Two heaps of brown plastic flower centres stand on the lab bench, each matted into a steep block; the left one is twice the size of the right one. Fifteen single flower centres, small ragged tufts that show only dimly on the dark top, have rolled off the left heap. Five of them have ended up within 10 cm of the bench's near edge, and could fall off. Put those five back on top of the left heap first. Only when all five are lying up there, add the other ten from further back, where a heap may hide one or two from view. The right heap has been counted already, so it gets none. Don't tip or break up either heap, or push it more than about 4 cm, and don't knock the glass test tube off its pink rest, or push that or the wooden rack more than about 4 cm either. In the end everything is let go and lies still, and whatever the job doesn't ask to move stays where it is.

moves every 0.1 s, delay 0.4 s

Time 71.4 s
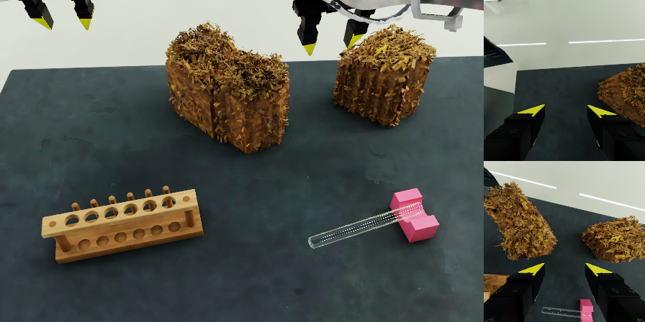C549 R534616412494597523596500527059e596528292 L424616433502596528600500493059e389535296

hold
hold
hold
hold
hold
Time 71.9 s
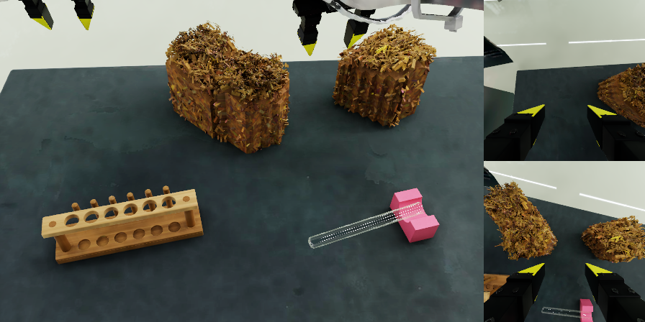C549 R534616412494597523596500527059e596528292 L424616433502596528600500493059e389535296

hold
hold
hold
hold
hold
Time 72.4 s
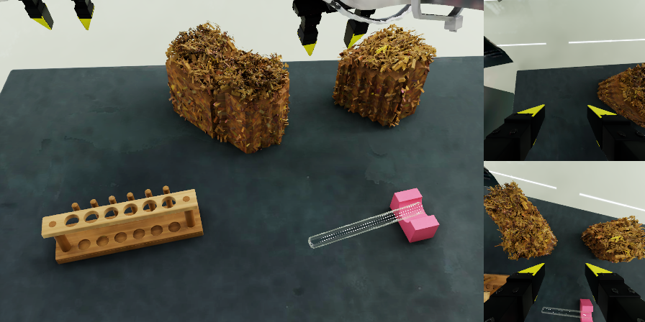C549 R534616412494597523596500527059e596528292 L424616433502596528600500493059e389535296

done
